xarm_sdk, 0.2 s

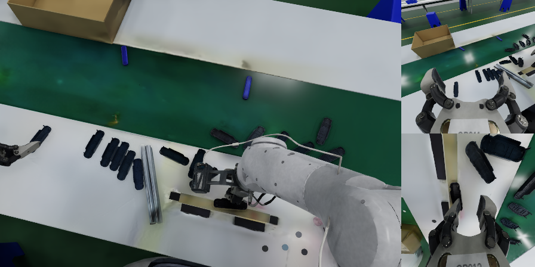R 373 -44 47, 0 25 -97, 100 8 2, 39. L 357 440 249, 89 -37 -26, -39 -92 -1, 126. Camera 135 -21 975, 37 9 -92, 23 -97 0
right.set_servo_cartesian([373.5, -43.7, 46.9, 178.9, -14.3, 95.0])
right.set_gripper_position(264)
left.set_servo_cartesian([357.2, 439.6, 248.8, -177.7, -75.0, -25.2])
left.set_gripper_position(850)

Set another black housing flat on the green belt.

right.set_servo_cartesian([343.0, -54.1, 49.7, 179.9, -14.9, 97.8])
right.set_gripper_position(265)
